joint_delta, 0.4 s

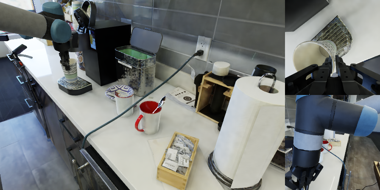R joints -164 -77 98 -121 -81 47, 529 334 158, 11 20 -97, -49 -84 -23, 8. Camera 227 -578 528, 57 63 -52, 75 -66 2

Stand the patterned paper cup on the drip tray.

R513527480508482510520
